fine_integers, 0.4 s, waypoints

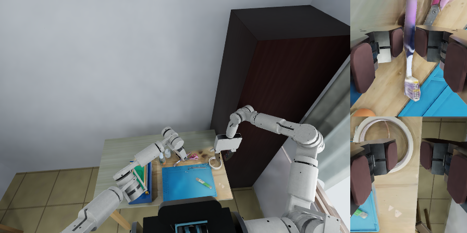R 548 -337 65, 0 0 -100, -5 -100 0, 42. L 617 -50 13, 14 -21 -97, -83 -56 0, 26. Camera -77 33 1257, 67 -4 -74, -10 -99 -3
54808,-33693,6526,-31377,797,-51,4227,61683,-5037,1283,26518,-14089,3425,2641

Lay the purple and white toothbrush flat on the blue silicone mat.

54813,-33717,6519,-31392,794,-63,4441,61680,-5040,1284,26487,-14099,3452,3134
